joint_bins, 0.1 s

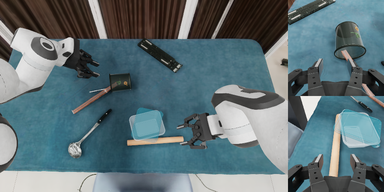R joints 1 9 -10 -149 61 125 155, 382 -181 94, -3 71 -70, 99 13 9, 53. L joints 18 41 -14 -93 -41 125 72, 690 194 119, 7 -66 -75, -99 -11 1, 48. Camera 212 -21 868, 41 -1 -91, -2 -100 0

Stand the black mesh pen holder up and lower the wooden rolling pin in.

128 129 128 128 129 128 128 157 128 129 128 128 128 129 128 145
